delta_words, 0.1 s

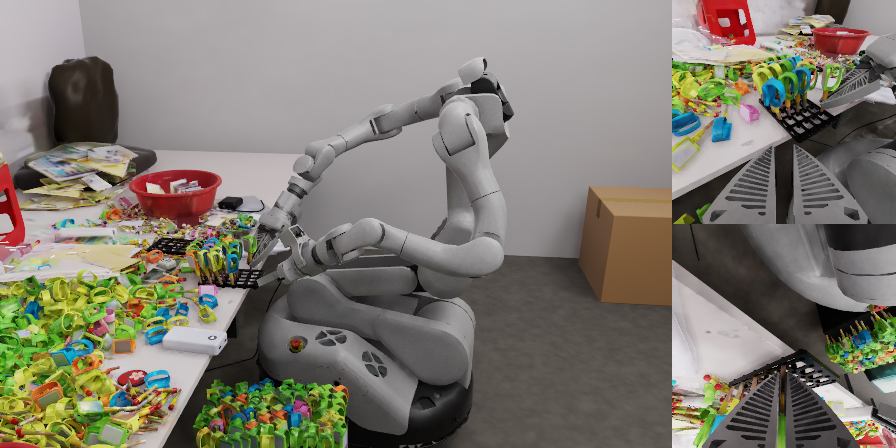R -252 789 1829, -50 71 -49, 70 0 -71, 6. L -196 768 1654, -65 55 53, 63 0 78, 21. Base. Camera 829, 0 34 94, 100 0 0

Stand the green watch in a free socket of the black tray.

R down 4 close 6 L right 0 tipaway 0 B500500500
